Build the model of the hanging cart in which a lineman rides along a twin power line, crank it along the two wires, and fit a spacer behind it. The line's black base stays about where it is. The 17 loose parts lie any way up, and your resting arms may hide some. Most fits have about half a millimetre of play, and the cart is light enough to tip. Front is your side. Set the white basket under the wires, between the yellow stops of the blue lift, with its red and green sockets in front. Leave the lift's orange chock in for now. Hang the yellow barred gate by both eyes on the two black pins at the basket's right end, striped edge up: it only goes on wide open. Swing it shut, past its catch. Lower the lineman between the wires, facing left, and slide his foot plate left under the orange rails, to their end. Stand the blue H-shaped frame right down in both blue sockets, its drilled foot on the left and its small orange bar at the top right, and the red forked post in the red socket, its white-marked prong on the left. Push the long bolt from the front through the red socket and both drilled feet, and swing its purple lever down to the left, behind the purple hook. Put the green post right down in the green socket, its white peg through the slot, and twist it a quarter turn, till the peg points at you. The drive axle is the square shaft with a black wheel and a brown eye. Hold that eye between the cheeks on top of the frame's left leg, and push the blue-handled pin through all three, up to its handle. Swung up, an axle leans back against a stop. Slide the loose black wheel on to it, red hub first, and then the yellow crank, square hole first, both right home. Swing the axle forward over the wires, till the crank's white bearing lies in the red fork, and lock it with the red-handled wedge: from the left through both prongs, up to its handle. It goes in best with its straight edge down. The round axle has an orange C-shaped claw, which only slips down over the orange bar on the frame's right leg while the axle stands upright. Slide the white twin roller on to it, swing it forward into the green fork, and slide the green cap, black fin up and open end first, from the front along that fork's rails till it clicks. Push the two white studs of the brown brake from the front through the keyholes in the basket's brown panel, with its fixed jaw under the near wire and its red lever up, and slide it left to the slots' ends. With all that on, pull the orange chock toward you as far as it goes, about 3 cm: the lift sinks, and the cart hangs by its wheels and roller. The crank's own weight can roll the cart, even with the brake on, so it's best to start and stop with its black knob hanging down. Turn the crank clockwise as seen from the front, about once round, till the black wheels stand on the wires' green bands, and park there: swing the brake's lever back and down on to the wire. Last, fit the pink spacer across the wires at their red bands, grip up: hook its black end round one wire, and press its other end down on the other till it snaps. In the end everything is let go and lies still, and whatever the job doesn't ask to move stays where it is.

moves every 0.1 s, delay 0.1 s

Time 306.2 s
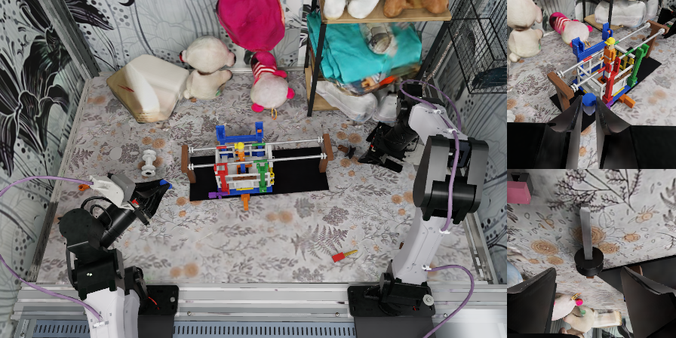C561 R576730390485598511457504410070 L447684345562498579579501438013

R496507505501498500483
R494516507501497500462
R492522510502497500473
R491523509502497500481
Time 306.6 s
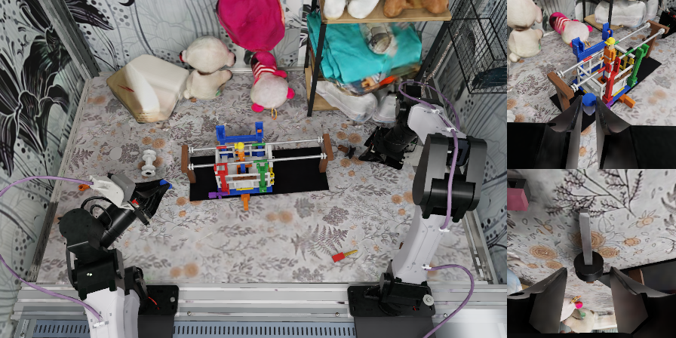C561 R576733390484598510457502410037 L447684345562498579579501438013

R492523506
R491518502501498500500
R492516498
R493513495
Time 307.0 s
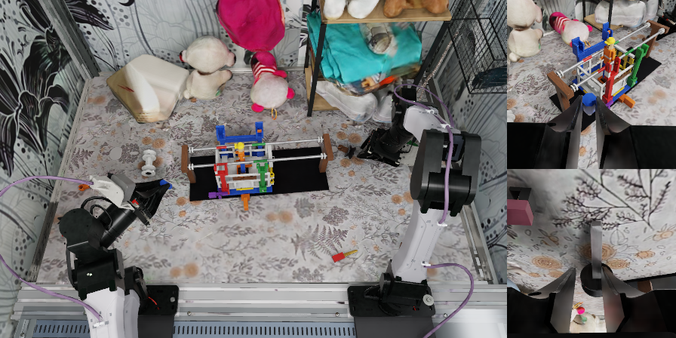C561 R575738393485598512458504409028 L447684345562498579579501438013

R493511494
R493509494
R494509494
R493509493
R493509493
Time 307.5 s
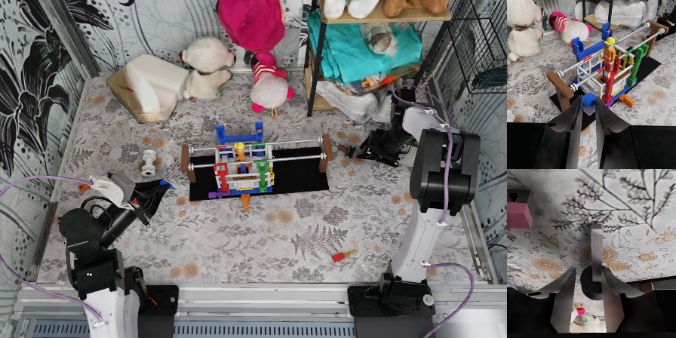C561 R575739393485598512458504410028 L447684345562498579579501438013

R494507494498498501472
R497503497499499500472
R499501500500500500483
R500500500500500500491
